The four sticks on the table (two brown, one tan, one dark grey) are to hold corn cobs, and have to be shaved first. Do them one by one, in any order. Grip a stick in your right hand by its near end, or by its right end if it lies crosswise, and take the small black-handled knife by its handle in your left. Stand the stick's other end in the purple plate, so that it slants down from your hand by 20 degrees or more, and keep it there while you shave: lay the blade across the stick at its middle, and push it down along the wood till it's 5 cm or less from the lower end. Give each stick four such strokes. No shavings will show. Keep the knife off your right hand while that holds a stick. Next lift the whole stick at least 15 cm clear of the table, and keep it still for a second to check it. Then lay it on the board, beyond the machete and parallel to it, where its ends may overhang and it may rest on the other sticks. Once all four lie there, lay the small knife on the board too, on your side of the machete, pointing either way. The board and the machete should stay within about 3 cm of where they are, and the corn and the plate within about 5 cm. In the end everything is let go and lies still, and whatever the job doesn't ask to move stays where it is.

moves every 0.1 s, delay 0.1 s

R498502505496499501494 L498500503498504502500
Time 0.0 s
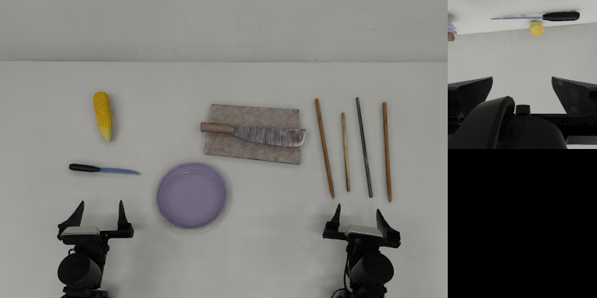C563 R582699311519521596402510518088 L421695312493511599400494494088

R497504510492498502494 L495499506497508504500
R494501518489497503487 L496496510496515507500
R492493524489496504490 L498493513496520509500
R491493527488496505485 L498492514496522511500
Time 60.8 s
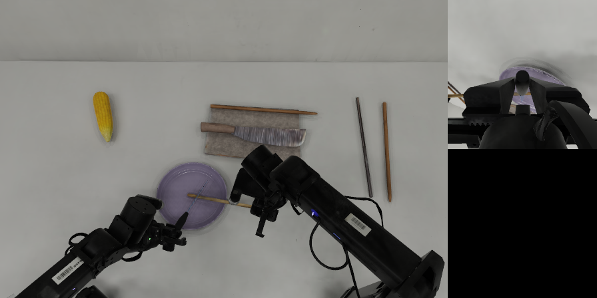C563 R519693307488599505466500406008 L467705294545584529411539524020

L494494501503497498490
L488483489507497494490
L483475477511497492490
L488483481507498495490
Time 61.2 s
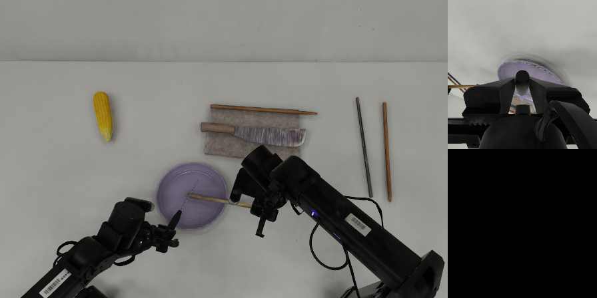C563 R519693307488599505466500406008 L464700293549579538413542525020

L494497491
L498505497
L499503499
L499502499
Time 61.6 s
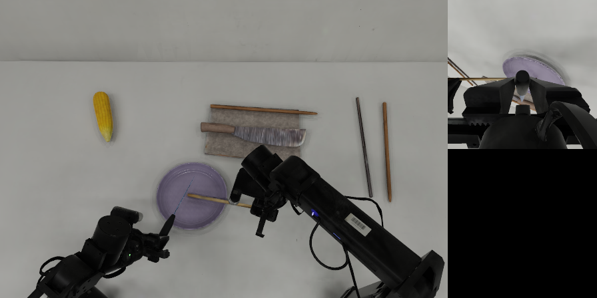C563 R519693307488599505466500406008 L462697289550575542414543526020

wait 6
L496497489499502499490
L492495478500504499490
R501496502501499502493 L492491468500508499490
R502493504502498505493 L495488464500510499490
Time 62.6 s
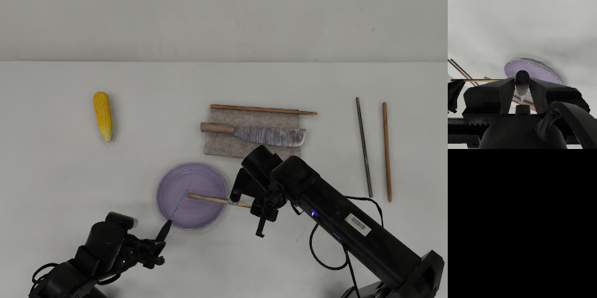C563 R519693307488599505466500406008 L460696284552575541415545527020

R502492504503498506493 L497488469500510499490
R501488506504496508493 L511486478500510498490
R502485508504494510493 L524483484501511498490
R502484508504494511493 L527482490502509497490
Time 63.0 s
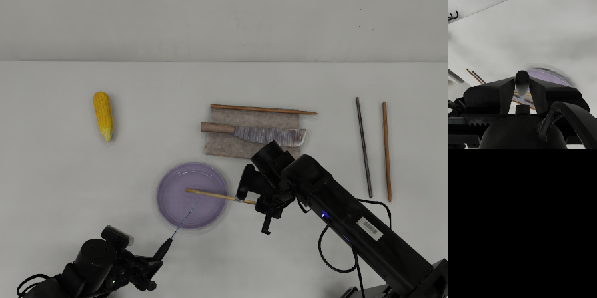C563 R520690309480598508468501405008 L461691273559574532421547539020

R502481510506493513493 L525482496502506496490
R502479510507493514493 L522484498502505497490
R501484508505494511493 L517488499502504498490
R500487506504494509493 L508493501
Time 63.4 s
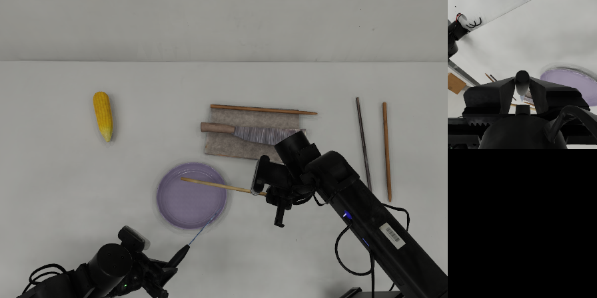C563 R522683312465593513474504404008 L470686270565572526427549548020

R500488506504495509493 L503497502
R500486507504496509493 L501497502
R499487505504496508493 L501497502
R499491504503496506493 L501497502
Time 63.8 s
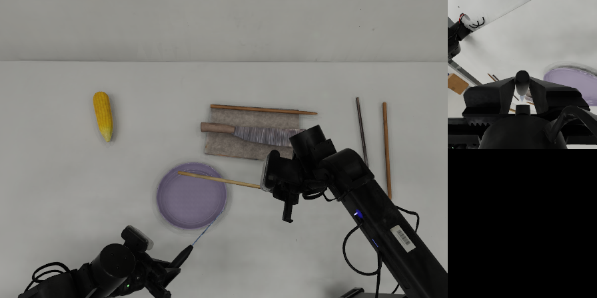C563 R523679314456588515478505403008 L471685270565571525428549549020

R499491503503497505493 L501498502
R499491504502497505493 L501498501
R499490504503497506493
R499492503502497506493
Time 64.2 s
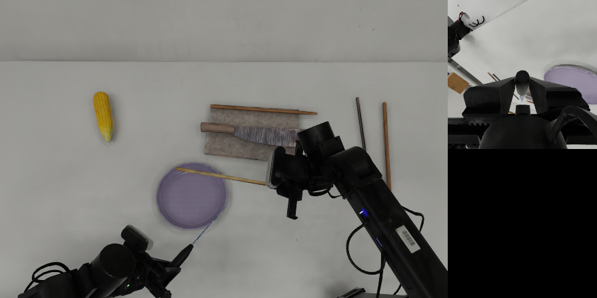C563 R523676316450585516480507402008 L471685270565571526428549549020

R499495502502498504493
R498497501
R498498500
R498499499
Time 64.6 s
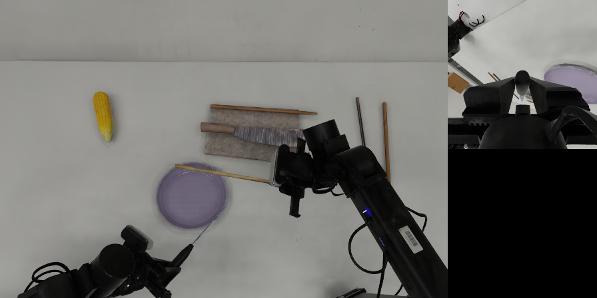C563 R524674317447583516481508402008 L471685270565571526428549549020

R498499499
hold
hold
hold
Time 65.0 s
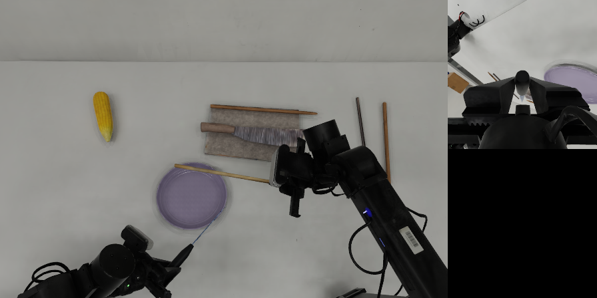C563 R523674316447583517482508402008 L472685270565571526428549549020

hold
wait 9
R506504512501499500493
R511509523502499499493
R515513531503499499493
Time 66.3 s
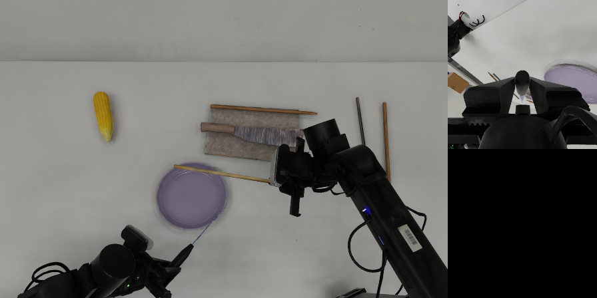C563 R524675318446583516483508402008 L472685270565571526428549549020

R516512533504498499493
R516512534505498500493
R510507522504498500493
R510507522503498500493
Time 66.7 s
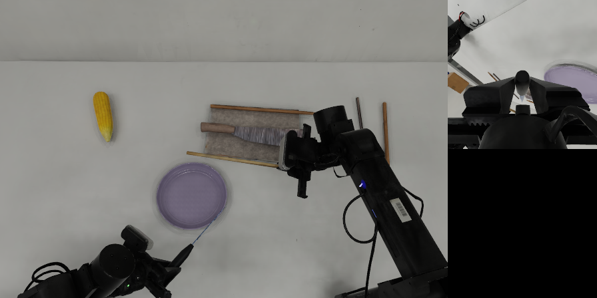C563 R530681330447583519484512402008 L472685270565571526428549549020

R512509527503498500493
R516514533503499499493
R511509522
R510507522503498500493
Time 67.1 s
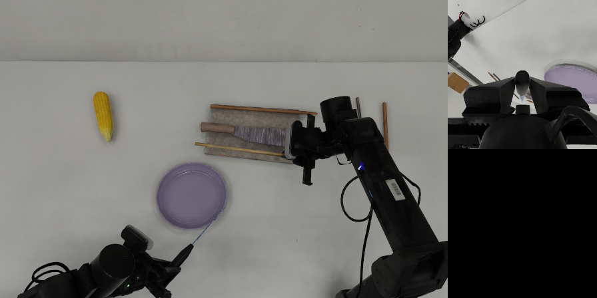C563 R535685340447583520485515402008 L472685270565571526428549549020

R513509527504498500493
R516514533504499500493
R511510522
R510508522502498500493
